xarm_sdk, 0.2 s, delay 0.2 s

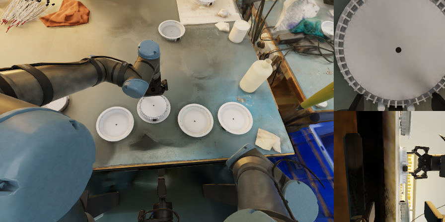R 127 11 6, 99 0 -10, 10 0 99, 68. L 499 29 23, 1 0 -100, -6 100 0, 87. Camera 82 22 731, 41 -8 -91, -8 -100 5
right.set_servo_cartesian([126.9, 11.0, 5.9, 95.7, 0.2, 89.9])
right.set_gripper_position(661)
left.set_servo_cartesian([499.0, 28.8, 23.4, 179.8, 0.3, -176.6])
left.set_gripper_position(848)

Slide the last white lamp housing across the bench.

right.set_servo_cartesian([131.2, 11.5, 6.6, 95.8, 0.1, 89.9])
right.set_gripper_position(659)
left.set_servo_cartesian([485.1, 27.8, 26.1, 179.9, 0.3, -176.6])
left.set_gripper_position(847)
